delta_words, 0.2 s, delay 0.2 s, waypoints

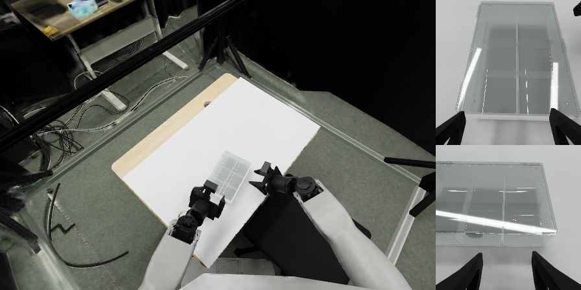R 146 808 300, -72 56 41, 49 -1 87, 47. L -16 803 235, 38 61 70, 88 0 -48, 79. Base. Camera 865, 0 87 48, 100 0 0

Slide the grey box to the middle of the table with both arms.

R left 10 down 20 near 35 tipnear 1 close 42 L left 10 down 30 near 30 ccw 1 open 1 B500500500
